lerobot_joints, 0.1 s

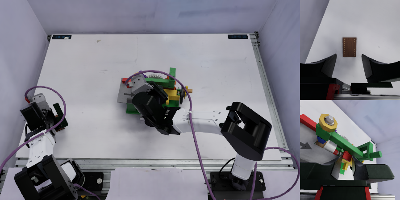R joints 62 101 59 14 57 -14, 334 -5 164, 96 3 -28, 19 -79 58, 31. L joints 32 59 21 -7 5 5, 232 440 57, 64 29 -71, 42 -91 0, 81. Camera -155 3 955, 48 2 -88, 0 -100 -2
{"right_j1.pos": 61.6, "right_j2.pos": 101.1, "right_j3.pos": 59.4, "right_j4.pos": 13.8, "right_j5.pos": 57.1, "right_j6.pos": -13.5, "right_grip.pos": 37, "left_j1.pos": 31.9, "left_j2.pos": 59.0, "left_j3.pos": 21.5, "left_j4.pos": -7.4, "left_j5.pos": 5.3, "left_j6.pos": 4.6, "left_grip.pos": 97}

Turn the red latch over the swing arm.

{"right_j1.pos": 60.3, "right_j2.pos": 96.9, "right_j3.pos": 59.4, "right_j4.pos": 8.3, "right_j5.pos": 59.4, "right_j6.pos": 2.3, "right_grip.pos": 36, "left_j1.pos": 31.9, "left_j2.pos": 59.0, "left_j3.pos": 21.5, "left_j4.pos": -7.4, "left_j5.pos": 5.3, "left_j6.pos": 4.6, "left_grip.pos": 98}
